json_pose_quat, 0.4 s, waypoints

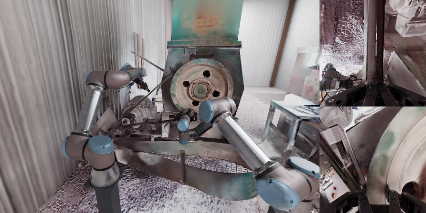R 693 20 648, 99 -12 -8, 3 -38 92, 43. L 784 402 814, 6 -68 -74, 100 1 8, 0. Camera -612 29 1160, 93 18 -33, 19 -98 0
{"right": {"position": [0.693, 0.020, 0.648], "rotation": [0.412, 0.631, 0.373, 0.541], "gripper": 0.043}, "left": {"position": [0.784, 0.402, 0.814], "rotation": [0.282, 0.666, 0.651, -0.230], "gripper": 0.000}}

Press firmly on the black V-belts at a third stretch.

{"right": {"rotation": [0.413, 0.632, 0.373, 0.540], "gripper": 0.004}, "left": {"position": [0.784, 0.395, 0.802], "rotation": [0.281, 0.666, 0.652, -0.232]}}
